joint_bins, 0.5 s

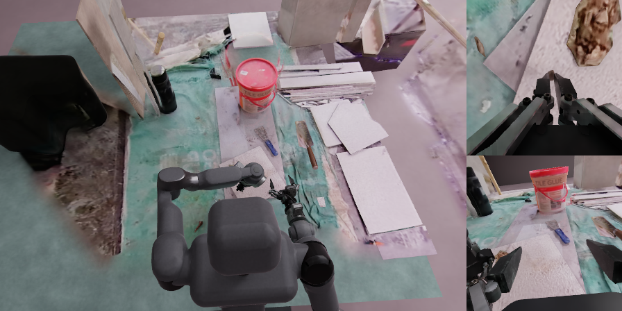R joints -101 75 34 129 13 -14 0, 419 -214 197, 95 14 -28, 15 -99 0, 88. L joints -8 -83 69 -83 -149 -35 -85, 438 -28 44, 17 18 -97, 72 -69 0, 8. Camera -103 18 1442, 47 -1 -88, -5 -100 -2

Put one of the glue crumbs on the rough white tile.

128 128 128 128 128 128 128 255 132 124 129 134 129 130 132 0
